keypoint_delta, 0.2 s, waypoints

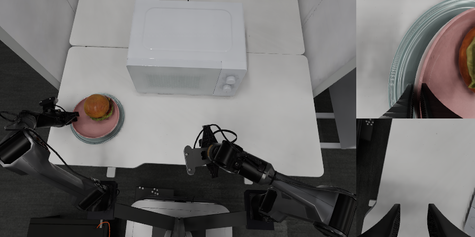R 83 781 148, -16 95 26, -16 -29 94, 28. L -468 966 319, 26 92 30, 93 -32 16, 7. Camera 1000, -1 95 31, 100 1 0

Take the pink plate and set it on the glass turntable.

R500500500501501496499499504 L502503499493505494505500497
